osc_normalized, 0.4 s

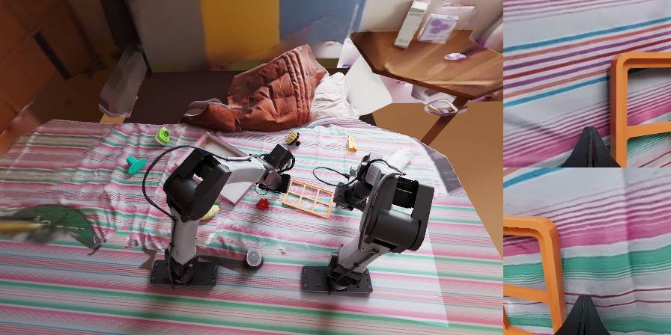R 242 -269 19, 9 24 -97, -32 -91 -26, 0. L 307 -72 17, 24 -35 -90, -32 -91 27, 0. Camera -160 4 842, 56 4 -83, 4 -100 -2

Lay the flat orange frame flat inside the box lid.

[0.014, 0.034, -0.001, 0.003, 0.001, -0.003, 1.00, -0.009, -0.041, 0.008, -0.001, -0.003, 0.000, 1.00]
